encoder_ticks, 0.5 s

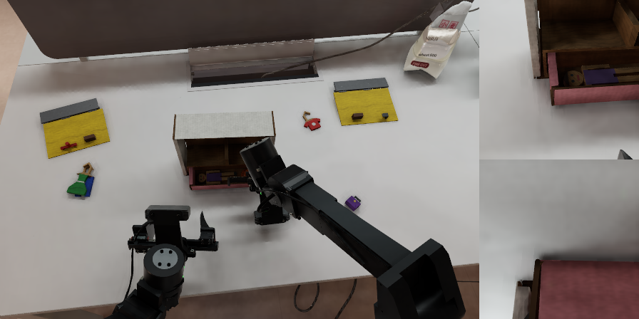R joints 28 133 105 -28 17 -156, 529 -77 33, 58 -1 -81, 2 100 1, 9. L joints -31 106 41 42 -26 -8, 421 115 71, 92 -10 -38, -11 -99 -1, 87. Camera 155 7 756, 50 -3 -87, -8 -100 0
2366,3560,3240,1733,2237,275,9,1691,3249,2515,2523,1755,1955,87

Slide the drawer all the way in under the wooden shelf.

2367,3564,3240,1739,2233,268,24,1691,3249,2515,2523,1755,1955,87
